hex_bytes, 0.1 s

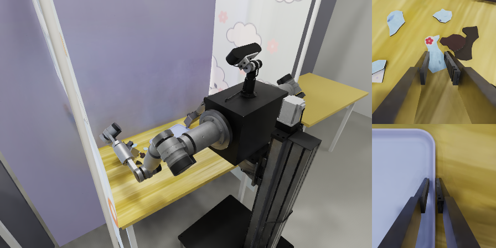R 13 915 1304, -38 86 33, 67 0 74, 11. L -309 925 1026, 30 80 52, 87 -1 -49, 22. Camera 940, 0 56 83, 100 0 0

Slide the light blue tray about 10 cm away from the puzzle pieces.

7F9801804800800800FCC8088048027FC80B7FDD4C
